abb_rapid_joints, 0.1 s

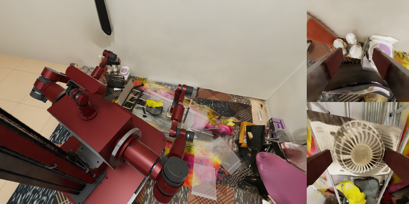R joints 150 -100 -104 -41 8 102 95, 554 -140 168, 0 0 -100, -98 -22 0, 92. L joints -120 -87 83 -77 13 82 -27, 643 622 198, 38 26 -89, 57 -82 0, 56. Camera -117 -401 1295, 46 33 -82, 58 -82 0
T_ROB_R: MoveAbsJ [150.2,-100.3,-104.5,-41.3,7.6,101.5,94.9], vmax, fine, tool0;
T_ROB_R: g_MoveTo 92.0;
T_ROB_L: MoveAbsJ [-120.4,-86.9,83.4,-76.6,13.0,82.2,-26.7], vmax, fine, tool0;
T_ROB_L: g_MoveTo 56.0;

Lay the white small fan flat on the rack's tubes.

T_ROB_R: MoveAbsJ [150.4,-100.4,-103.8,-42.3,7.1,102.9,94.8], vmax, fine, tool0;
T_ROB_L: g_MoveTo 55.6;
